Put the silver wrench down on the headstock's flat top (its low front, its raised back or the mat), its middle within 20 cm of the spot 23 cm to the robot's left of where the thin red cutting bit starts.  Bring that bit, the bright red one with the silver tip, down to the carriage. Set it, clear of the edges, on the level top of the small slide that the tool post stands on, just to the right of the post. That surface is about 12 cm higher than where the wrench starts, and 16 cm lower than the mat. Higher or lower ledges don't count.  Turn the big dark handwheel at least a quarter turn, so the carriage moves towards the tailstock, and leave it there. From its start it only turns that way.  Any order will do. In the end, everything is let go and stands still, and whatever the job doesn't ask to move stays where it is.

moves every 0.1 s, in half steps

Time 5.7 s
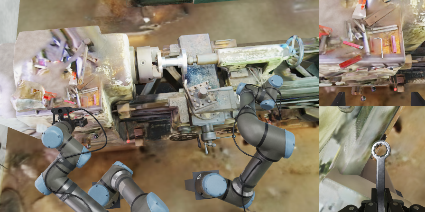C573 R658920385493600494559499419012 L397810330495589546600501508087

R506474497502492500490
R507476495500486500490
R510476489500480500490
R510470485500474500490
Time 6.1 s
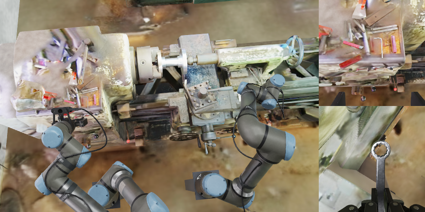C573 R659916384494600494567499426012 L397810330495589546600501508087

R512470486502476500490
R510474485500478500490
R507482491500486500490
R503490496500494500490
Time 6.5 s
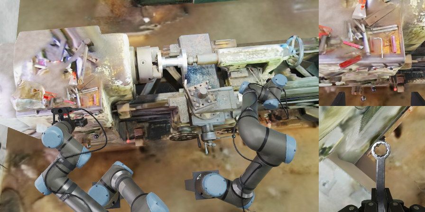C573 R660913382494600493575500434012 L397810330495589546600501508087

R502496500
R502496500
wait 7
R498494500
R493476495500508500490
R486452486500516498490
